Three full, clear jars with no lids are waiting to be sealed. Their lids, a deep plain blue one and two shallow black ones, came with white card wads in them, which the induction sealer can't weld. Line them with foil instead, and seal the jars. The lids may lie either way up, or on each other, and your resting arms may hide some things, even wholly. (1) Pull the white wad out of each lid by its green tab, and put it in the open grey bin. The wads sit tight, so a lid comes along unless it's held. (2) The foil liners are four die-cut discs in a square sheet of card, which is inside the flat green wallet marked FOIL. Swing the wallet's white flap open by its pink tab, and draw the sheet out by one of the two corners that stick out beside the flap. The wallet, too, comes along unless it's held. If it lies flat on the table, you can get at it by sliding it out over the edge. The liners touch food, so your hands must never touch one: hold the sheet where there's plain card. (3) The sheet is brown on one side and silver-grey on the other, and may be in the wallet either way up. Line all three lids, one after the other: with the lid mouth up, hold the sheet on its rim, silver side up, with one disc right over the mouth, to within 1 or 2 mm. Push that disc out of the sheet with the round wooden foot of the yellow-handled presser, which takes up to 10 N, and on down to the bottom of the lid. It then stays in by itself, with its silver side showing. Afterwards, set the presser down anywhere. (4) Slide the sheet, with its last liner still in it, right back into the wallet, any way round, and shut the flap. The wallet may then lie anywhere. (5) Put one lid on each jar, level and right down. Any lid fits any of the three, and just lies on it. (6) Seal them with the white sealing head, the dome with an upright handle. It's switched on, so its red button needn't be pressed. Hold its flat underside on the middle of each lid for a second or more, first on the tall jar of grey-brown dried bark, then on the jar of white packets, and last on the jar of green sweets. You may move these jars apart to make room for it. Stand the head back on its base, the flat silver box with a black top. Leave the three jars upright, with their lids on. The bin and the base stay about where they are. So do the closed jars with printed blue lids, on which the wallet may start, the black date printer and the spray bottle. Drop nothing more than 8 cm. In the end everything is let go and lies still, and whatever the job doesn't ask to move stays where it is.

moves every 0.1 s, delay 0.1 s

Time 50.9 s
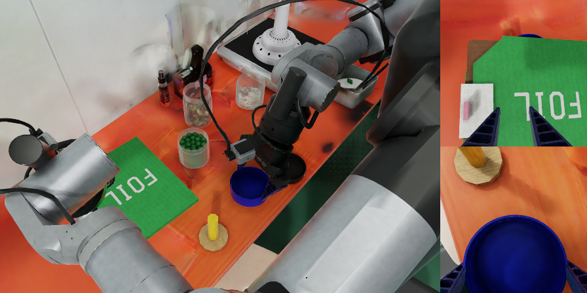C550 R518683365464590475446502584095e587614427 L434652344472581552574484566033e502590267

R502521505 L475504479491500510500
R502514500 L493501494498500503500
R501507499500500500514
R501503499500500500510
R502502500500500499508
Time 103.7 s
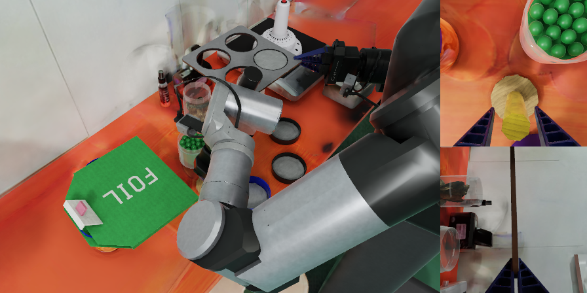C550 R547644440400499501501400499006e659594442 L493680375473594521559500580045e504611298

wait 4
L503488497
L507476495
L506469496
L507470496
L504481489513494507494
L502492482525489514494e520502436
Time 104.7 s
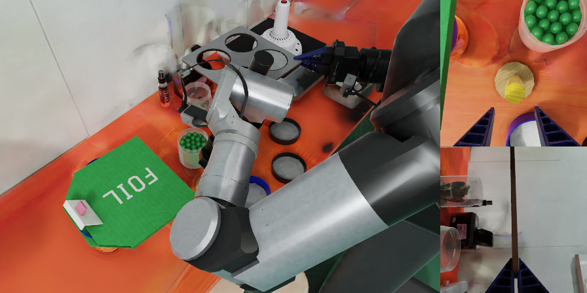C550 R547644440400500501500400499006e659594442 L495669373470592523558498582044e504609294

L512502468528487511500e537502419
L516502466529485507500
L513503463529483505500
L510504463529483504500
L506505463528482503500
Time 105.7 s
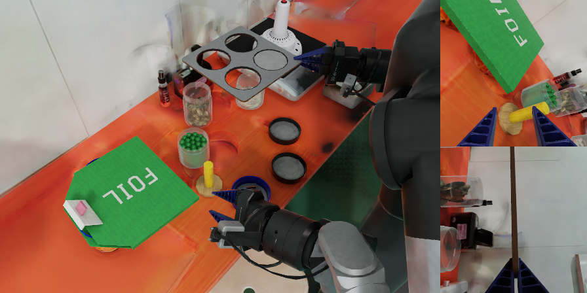C550 R547644440400500501500400499006e659594442 L495666345422531555513423562040e555607250

L482501481526487498500
L486503485518491499500
L483502488520493499500
L475499487530491498500
L473510487529497498500
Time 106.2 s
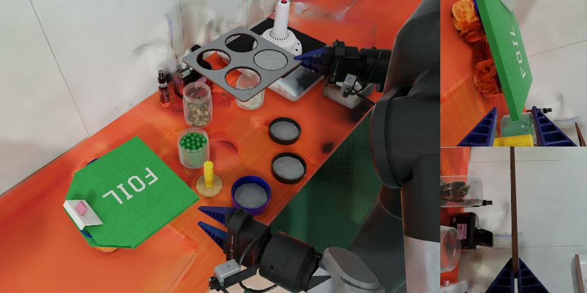C550 R547644440400500501500400499006e659594442 L487666338414512550503404527040e556611253

L477519491525504498500
L486514493511504500500
L495505497e489501504
hold
hold
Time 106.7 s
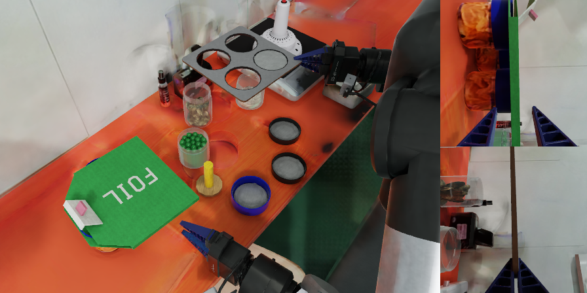C550 R547644440400500501500400499006e659594442 L480670335415499552501400499040e547616259

hold
hold
L487500507
L475500515
L469498520
L470499520
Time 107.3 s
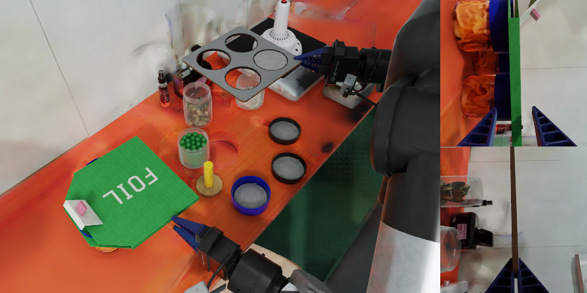C550 R547644440400500501500400499006e659594442 L472670339415499553501400500040e543617262

L479499514e480502510
L487499508e483500507
L496501504500501500461
L499500501500500500461
L500500500500500500475
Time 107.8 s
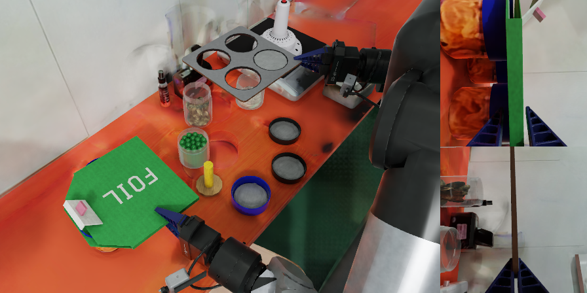C550 R547644440400500501500400499006e659594442 L466670343415499552501400500019e537619265

L500500500500500499490
L500500500500500499490
L501500500500500500490
hold
hold
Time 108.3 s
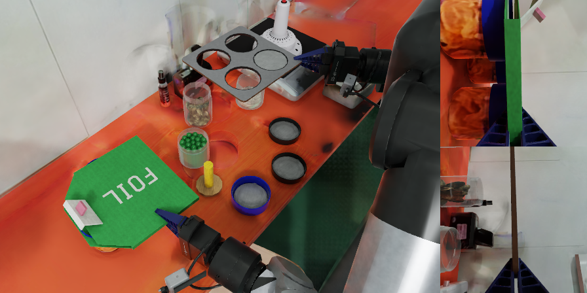C550 R547644440400500501500400499006e658594442 L465670343415499552501400500012e537618264

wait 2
R488500489 L500477501499500501490
R476500478 L500454501
R482497483 L500450506490501513490
R494497496 L503461511480501523490
L502470512476500527490
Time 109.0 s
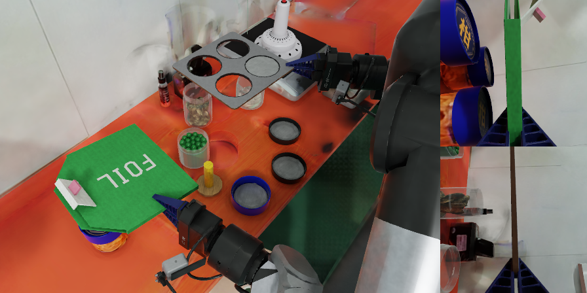C550 R541644434400500501500400500006e657598440 L466655345415495553514402513012e537613258

L501471511475500528490
L501473511475500528490
L501474512475500528490
L501481512475500528490e489497502
L502486512475501529490e487497503
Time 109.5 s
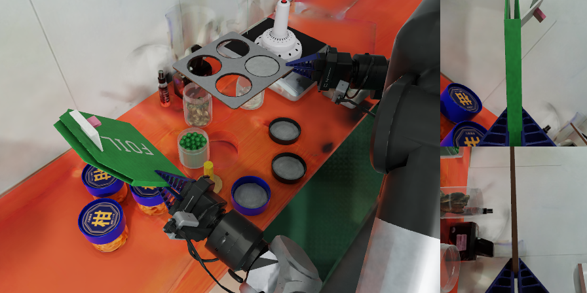C550 R541644435400500501500400500006e657598440 L467641351423479560559442556012e536613258

L502493513474501529490
L502498512474500528490
L501500512474500528490
L501499512474500528490
L500499511474500528490
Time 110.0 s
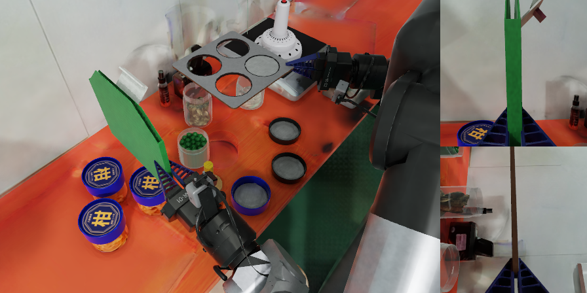C550 R541644435400500501500400500006e657598440 L469640357435474571573503568012e532612260

L501499511474500528490
L501499512474500529490
L501498512475501529490e489492498
L500498512475501528490e489491497
L502499513474500528490
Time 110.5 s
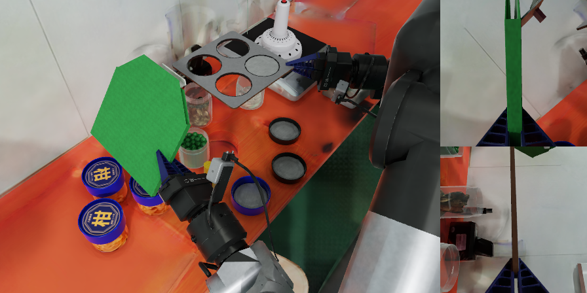C550 R541644435400500501500400500006e657598440 L470640363447481583554568550012e529610259

L502498512474500528490
L502498511475500527490
L501498511475500528490
L502498512475501528490e507501497
L501497507486500516490e503500498
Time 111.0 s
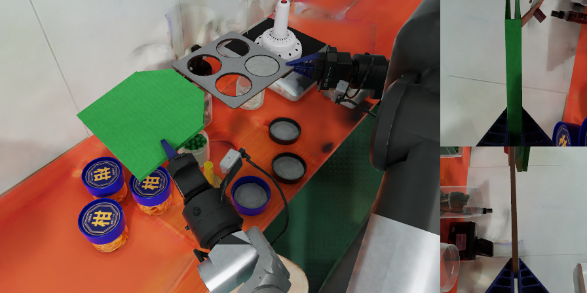C550 R541644435400500501500400500006e657598440 L472641370453498588509599507012e530608257

L500497502497500503490
hold
hold
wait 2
R492499495 L505500504
R484499490 L509500509
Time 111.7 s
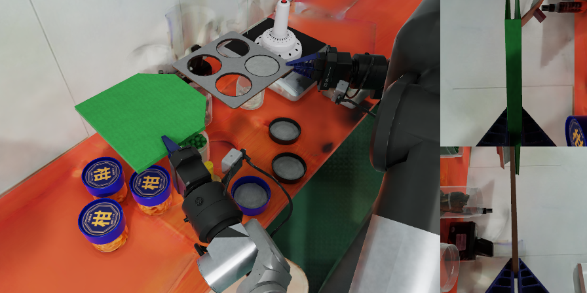C550 R541644435400500501500400499006e657598440 L472641371453501588500600499012e531608256

R487498491 L507499507
R495499496 L501498502
R499500498 L499499500
R498500498
R499495498
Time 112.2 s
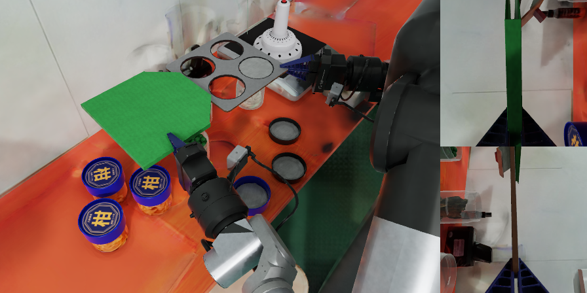C550 R537644432400500501500400499006e656600439 L474641373454501589501600499012e533610257

R499491499
R500488499
R501489499
R501493498
R500497498
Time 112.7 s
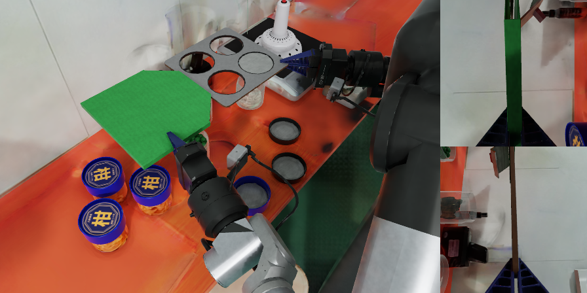C550 R537640432400500501500400499006e657599440 L474640373453501589501600499012e533610257

R499498499
R499498499
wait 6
R499500498 L501500501
R497500497 L502500502
R497500497 L503500502
R496499497 L503500502
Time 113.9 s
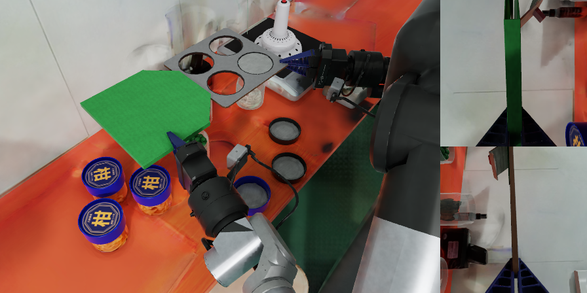C550 R536639431400500501500400500006e657599439 L474640373453501588500600499012e533610258

R496499497 L503500502
R496499497 L503500503
R498500498 L502500502
hold
hold
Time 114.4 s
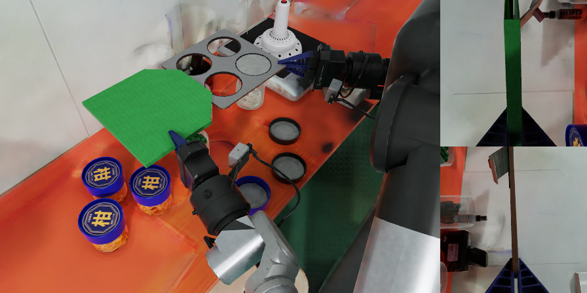C550 R535639430400500501500400500006e657601438 L475640374453501588500600499012e534611258

hold
R494502495 L504500503
R490504491 L506500505
R483504484 L510500509
R478502480 L512500511
R475500477 L514499513
